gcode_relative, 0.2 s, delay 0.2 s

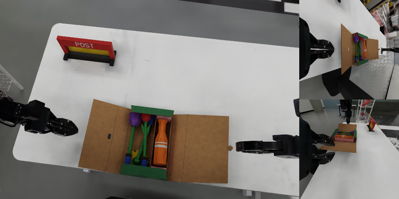R 329 -239 138, 4 65 -76, 9 -76 -64, 26. L 338 320 56, -1 -71 -71, -100 1 0, 0. Camera 141 28 926, 37 4 -93, 12 -99 0

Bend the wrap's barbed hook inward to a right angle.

T1 G91 G1 X0.2 Y-1.1 Z-0.7 A-0.5 B0.9 C-0.5 S24.6
